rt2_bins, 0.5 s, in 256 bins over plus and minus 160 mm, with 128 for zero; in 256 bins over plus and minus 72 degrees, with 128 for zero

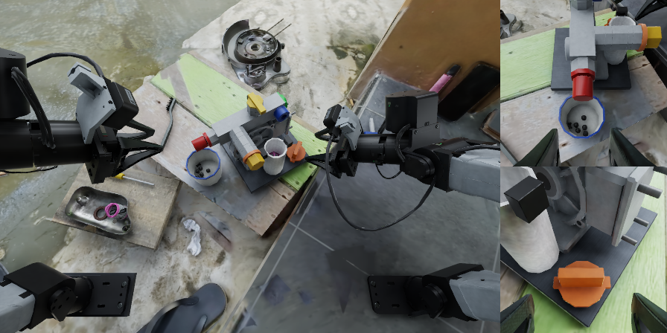R 301 -152 222, 33 75 -58, 91 -41 -1, 65. L 243 163 357, 39 -67 -63, -86 -50 0, 34. Camera 54 0 692, 39 0 -92, 0 -100 0

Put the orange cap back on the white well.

0 143 138 129 129 121 125 85 128 128 129 128 128 128 167
